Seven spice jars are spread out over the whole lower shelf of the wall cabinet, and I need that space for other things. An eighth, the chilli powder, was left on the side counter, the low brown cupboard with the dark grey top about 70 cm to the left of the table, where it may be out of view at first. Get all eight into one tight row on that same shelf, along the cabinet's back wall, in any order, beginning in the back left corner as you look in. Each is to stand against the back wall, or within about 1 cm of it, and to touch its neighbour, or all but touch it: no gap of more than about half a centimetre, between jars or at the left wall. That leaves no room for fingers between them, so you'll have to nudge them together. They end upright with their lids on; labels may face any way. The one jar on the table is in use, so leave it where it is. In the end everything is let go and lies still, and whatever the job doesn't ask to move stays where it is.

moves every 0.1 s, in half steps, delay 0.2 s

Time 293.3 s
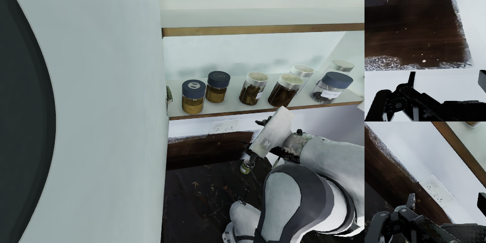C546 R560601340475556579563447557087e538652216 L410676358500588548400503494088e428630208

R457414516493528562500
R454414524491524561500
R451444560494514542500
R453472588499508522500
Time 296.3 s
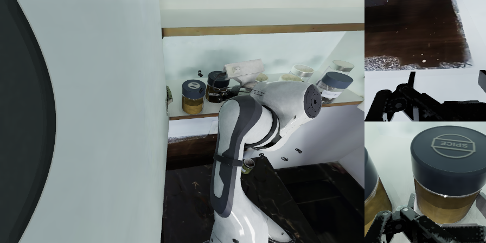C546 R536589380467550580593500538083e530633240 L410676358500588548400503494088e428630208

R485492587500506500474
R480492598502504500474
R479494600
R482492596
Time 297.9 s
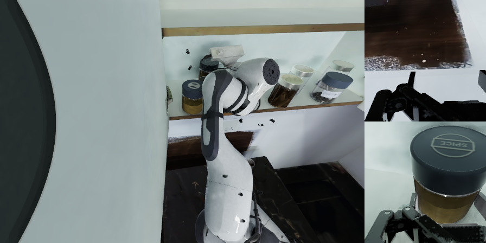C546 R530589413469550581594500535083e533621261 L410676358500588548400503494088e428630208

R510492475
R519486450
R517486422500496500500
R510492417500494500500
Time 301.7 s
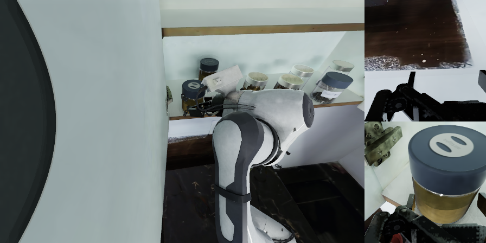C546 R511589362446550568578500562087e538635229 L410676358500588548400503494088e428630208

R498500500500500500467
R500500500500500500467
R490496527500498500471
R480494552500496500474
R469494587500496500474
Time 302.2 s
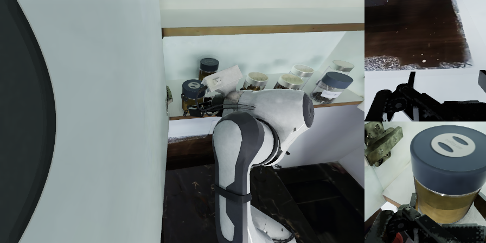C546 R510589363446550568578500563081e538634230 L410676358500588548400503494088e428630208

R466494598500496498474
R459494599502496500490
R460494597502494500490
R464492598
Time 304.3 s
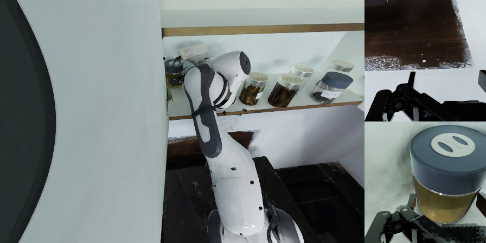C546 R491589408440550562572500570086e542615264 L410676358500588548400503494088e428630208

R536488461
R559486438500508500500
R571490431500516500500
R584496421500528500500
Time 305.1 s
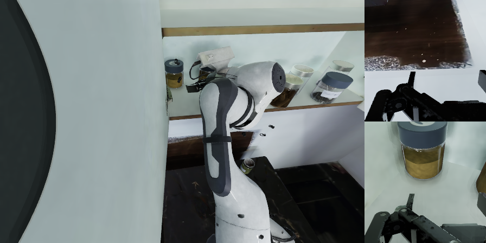C546 R513584388454549574585500552087e537624245 L410676358500588548400503494088e428630208

R595496413500534502500
R601496420500532500500
R604494424502532500500
R609494443502528500500e467536503
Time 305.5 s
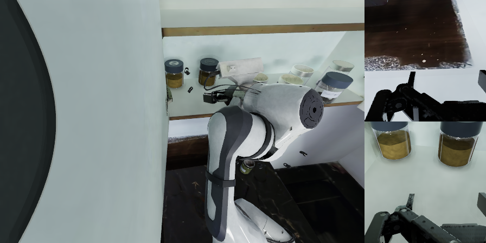C546 R533583370474547584596500529087e531637234 L410676358500588548400503494088e428630208

R615494456502524500500e469520516
R619494487500516500500
R612494506502508500500
R581496516
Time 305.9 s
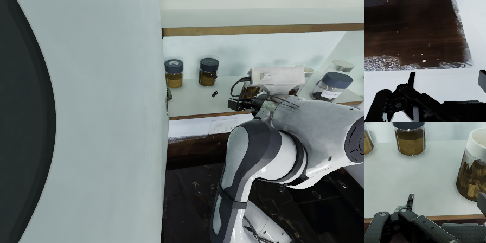C546 R556581359491546588600500510087e527642233 L410676358500588548400503494088e428630208

R557496514
R519500507
R504498501
hold
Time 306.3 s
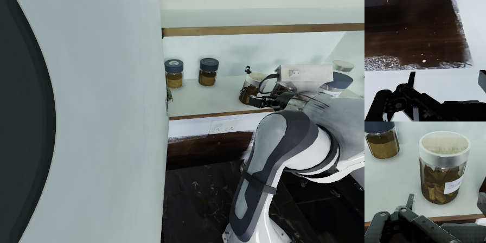C546 R572580362493545589600501508087e529637236 L410676358500588548400503494088e428630208

hold
hold
hold
R499522520496500499500
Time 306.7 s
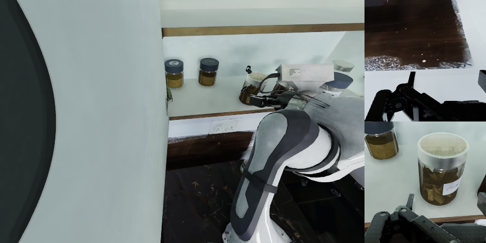C546 R572580362493545589600500508087e529637237 L410676358500588548400503494088e428630208

R498540540492500499500
R498544556492502499500
R500530555496502499500
R495518546
R496512542
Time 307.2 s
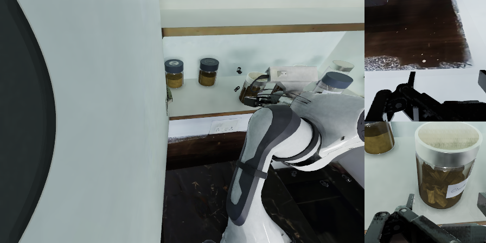C546 R572586368494549587600500507087e529636238 L410676358500588548400503494088e428630208

R499502524
R501500508
hold
hold
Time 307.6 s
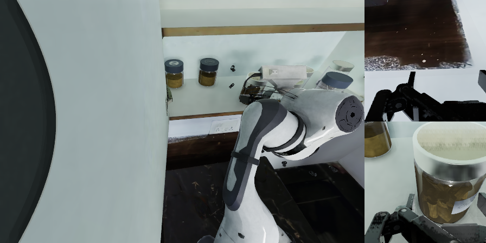C546 R571589376494550586600500507087e529634241 L410676358500588548400503494088e428630208

hold
hold
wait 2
R500500500500500500467
R500500500500500500467
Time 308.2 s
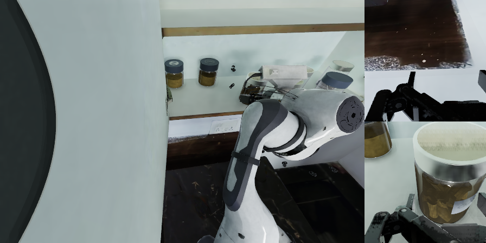C546 R571589376494550587600500507087e529634241 L410676358500588548400503494088e428630208

R488496527500494500470
R474494551500486498478
R466494584500478500478
R466494596500476500478
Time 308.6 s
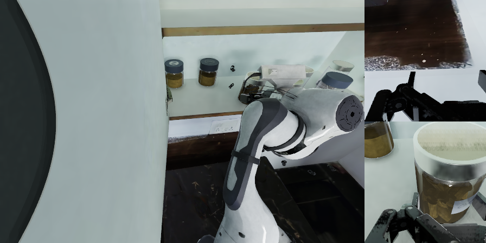C546 R569589379491550586599500510076e530632242 L410676358500588548400503494088e428630208

R463494600500474500490
R461494600500474500490
R463494592502474500490
R467494586502476500490
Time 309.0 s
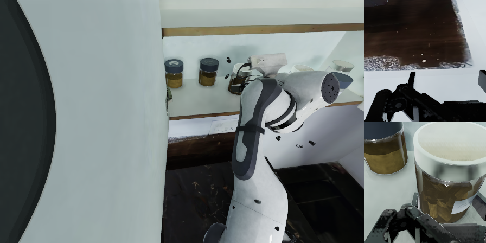C546 R562589397476550583596500528076e538621250 L410676358500588548400503494088e428630208

R467494558500482500490
R467494534500486500490
R462494509502488500490
R457496502502488500490
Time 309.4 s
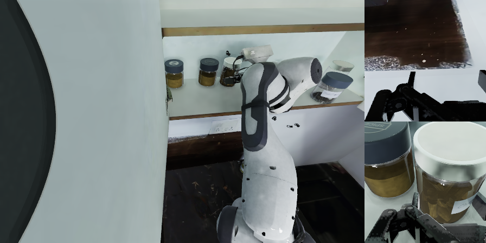C546 R556589412463550578590500543076e548612260 L410676358500588548400503494088e428630208

R457498502500488500490
R457496502500488500490
R455496502500486502490
R458496500500486502490e520492501
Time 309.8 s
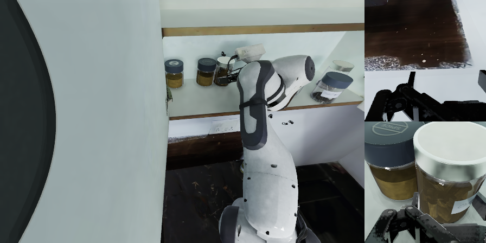C546 R547589412457550575587499550076e549612261 L410676358500588548400503494088e428630208

R458498500500488500490
R457496502500488500490
R463498507500492500490
R468500512500494500490
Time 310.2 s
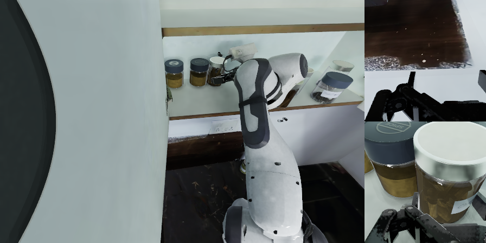C546 R539589412450550571582500558076e552610261 L410676358500588548400503494088e428630208

R477502517
R479502519
R488502514
R497502508
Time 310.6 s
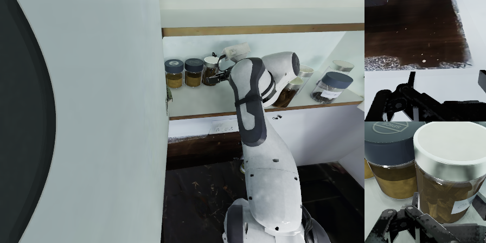C546 R533589414447550569579500561076e553610263 L410676358500588548400503494088e428630208

hold
hold
R500502502500500500514
R500500500500500500512
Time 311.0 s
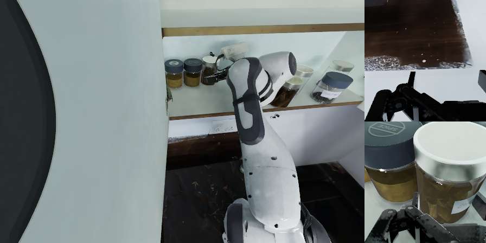C546 R532589415447550569579500561076e553609264 L410676358500588548400503494088e428630208

R500500500500500500512
R500500500500500500505
R515492480
R530486458
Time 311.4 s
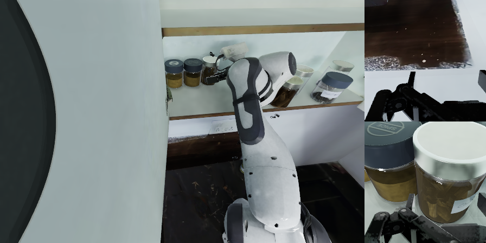C546 R533589415448550569580500561087e553610263 L410676358500588548400503494088e428630208

R547482426500502500500
R549486412502506502500
R553492399502514502500
R556494391502518502500
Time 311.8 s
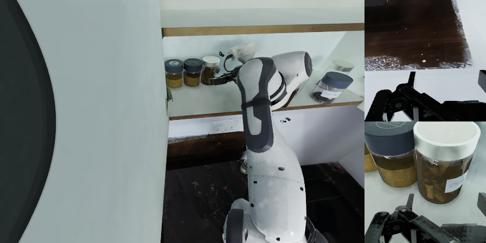C546 R540587406449550570581500559087e551612258 L410676358500588548400503494088e428630208

R559496385502518500500
R561494388502516500500
R568496393502516502500
R570494395502516502500e492544442
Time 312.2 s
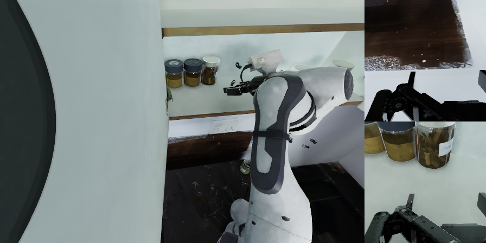C546 R551585387457549576587499550087e544620244 L410676358500588548400503494088e428630208

R577494400502514502500e499536451
R580492406502510500500
R594492421
R603492432502502500500
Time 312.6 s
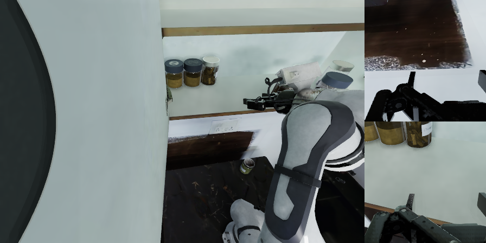C546 R568583363467548581593500538087e542629233 L410676358500588548400503494088e428630208

R614490466502492502500
R618488493502484502500
R613488528502478502500
R601488543502476500500
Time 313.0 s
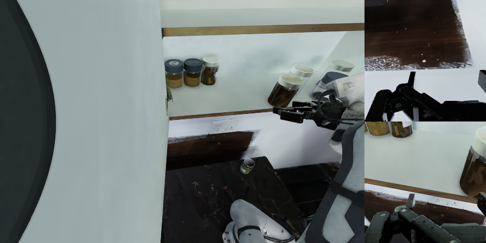C546 R590582352466546582592500539087e548626232 L410676358500588548400503494088e428630208

R566488536502480500500
R546488529502486500500
R517490510502492500500
R502494500
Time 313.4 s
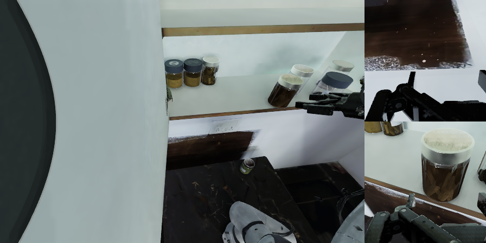C546 R609581360454546576586500552087e565614240 L410676358500588548400503494088e428630208

R497496495
R498496498
hold
hold
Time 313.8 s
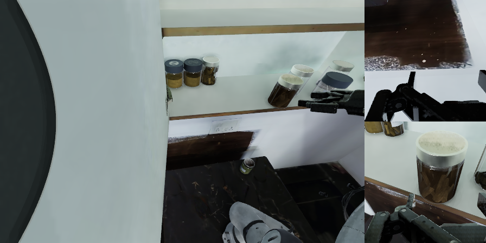C546 R610580360452546575584500554087e568612242 L410676358500588548400503494088e428630208

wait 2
R492514513498500498500
R484528524494500497500
R478538537495502495500
R478534537495502495500
R479526531
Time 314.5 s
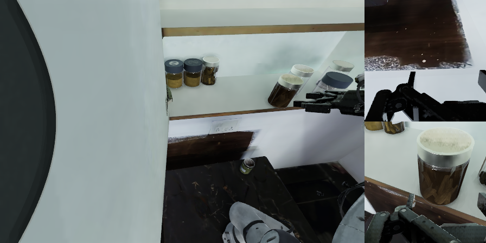C546 R608584364452547574584500554087e567612242 L410676358500588548400503494088e428630208

R484518528
R488510527
R486510524
R492506515
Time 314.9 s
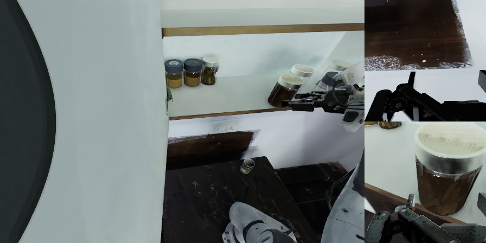C546 R604588369453550573584500554087e566613242 L410676358500588548400503494088e428630208

R499502506
hold
hold
hold
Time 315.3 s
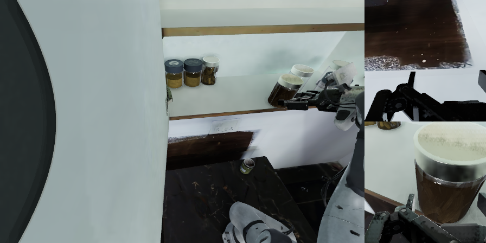C546 R602589372453550573584500554087e565612243 L410676358500588548400503494088e428630208

hold
R502500502500502500467
R500500502500500500467
R477496521500500500470
R456494542500500500479
R432494567500500500479
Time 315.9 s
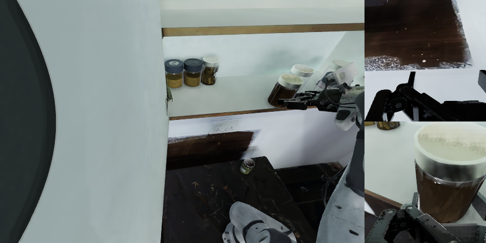C546 R601589373453550573584500554076e565612243 L410676358500588548400503494088e428630208

R426498576500498500479
R422498578
R424496576
R422496576
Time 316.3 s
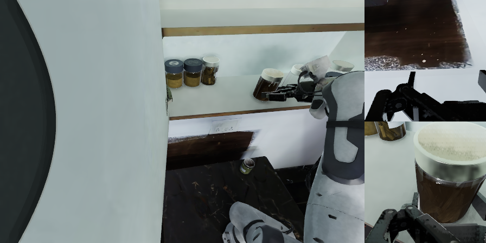C546 R588589385452550572584500555076e564611246 L410676358500588548400503494088e428630208

R422498576500498500490
R422498578
R422496578
R427496568
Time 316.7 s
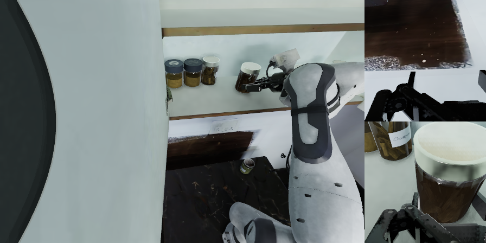C546 R573589398452550572583500555076e564609252 L410676358500588548400503494088e428630208

R434496563502498500490
R459498545
R473500531
R481500518
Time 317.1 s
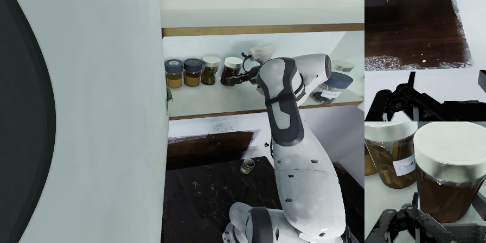C546 R557589414451550571582500557076e565607260 L410676358500588548400503494088e428630208

R477502517
R488502514
R499502508
hold
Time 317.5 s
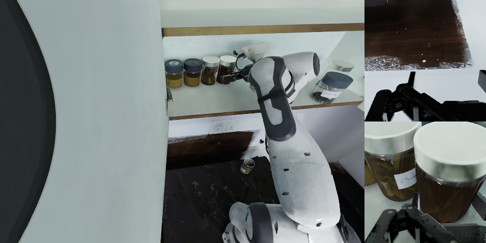C546 R552589418450549571582500557076e566606263 L410676358500588548400503494088e428630208

hold
hold
hold
R500502498498500500514
R500502498498500500512
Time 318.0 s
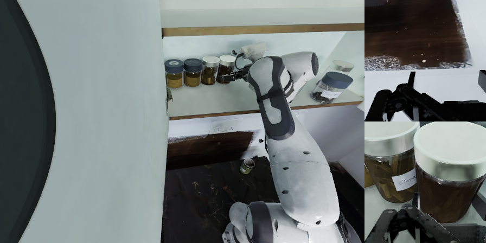C546 R552589418451549572582500557076e566606264 L410676358500588548400503494088e428630208

R500502498500500500512
R500498502502502500505
R513490482
R526484459
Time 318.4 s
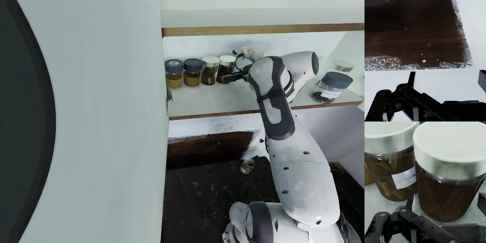C546 R552590418451550571582500557088e566606264 L410676358500588548400503494088e428630208

R549482438502508500500
R559484438502516500500
R578490434502532500500
R591490430502542500500
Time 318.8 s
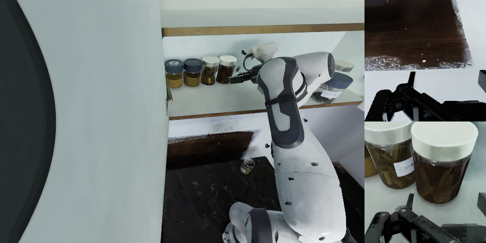C546 R560587410454550574585500553087e563608258 L410676358500588548400503494088e428630208

R598488425504546501500
R593490429504544501500
R599490433504544501500
R600490434504544501500
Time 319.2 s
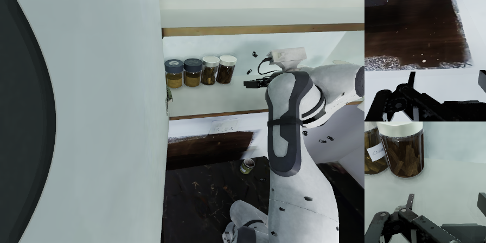C546 R579584395478549584597500526087e553615247 L410676358500588548400503494088e428630208

R603488444504540501500
R608486453502536498500
R609488475502528498500
R605488489502522500500
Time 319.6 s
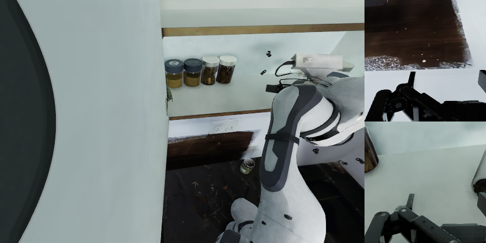C546 R601582382504547588600500495087e543620244 L410676358500588548400503494088e428630208

R578488503504512501500
R557490508502506498500
R521492505
R504494501
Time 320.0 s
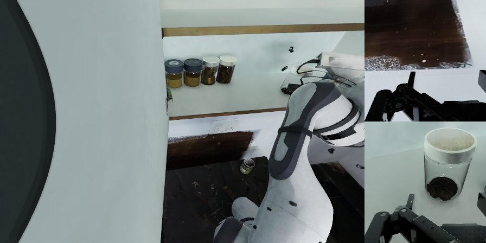C546 R620581380517546587598500481087e543618249 L410676358500588548400503494088e428630208

R498494500
R498496500
hold
hold
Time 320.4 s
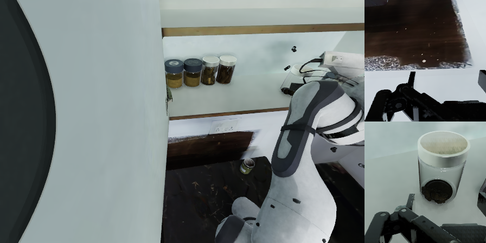C546 R622580380517546587598499481087e544617250 L410676358500588548400503494088e428630208

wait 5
R505518521496500501500
R508538540493500503500
R514544555492502503500
R515532551
R508518542
R507512537
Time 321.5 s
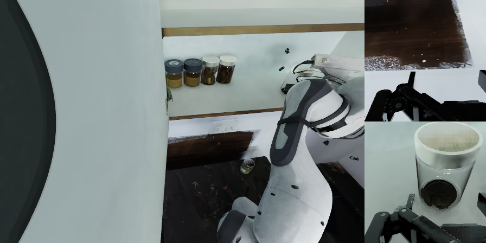C546 R624587388517549585598500481087e546615254 L410676358500588548400503494088e428630208

R505506521
R501500506
hold
hold
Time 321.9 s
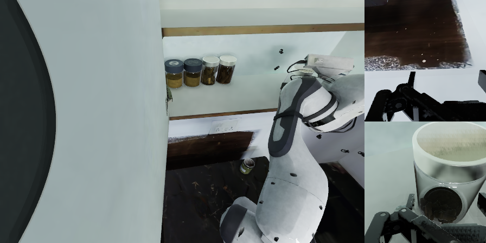C546 R625589394517549585598500480087e548613257 L410676358500588548400503494088e428630208

hold
hold
R500500500498500500467
R500500500498498500467
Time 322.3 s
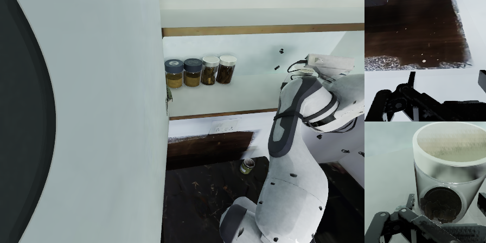C546 R625589394517549585598500480087e548613257 L410676358500588548400503494088e428630208

R476496511500490500470
R454492524500480500478
R426492538500468500479
R419492541500462500479
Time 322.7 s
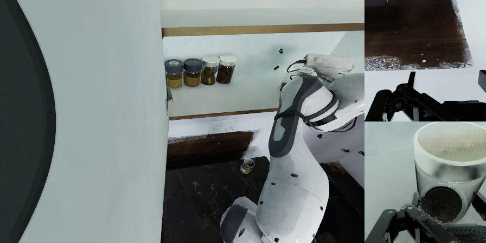C546 R622589395513550586599500485076e549613257 L410676358500588548400503494088e428630208

R413496544502460502490
R413496544502460502490
R411498544500462500490
R413496544500462500490
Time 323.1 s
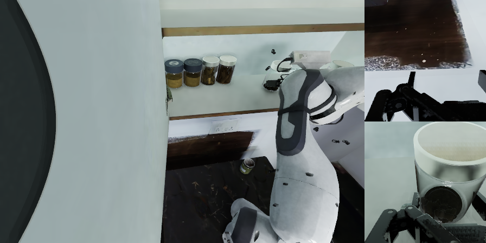C546 R607589402493550586600500508076e555610256 L410676358500588548400503494088e428630208

R415496546500462500490
R415496546502462500490
R428496540500468500490
R439496532500474500490
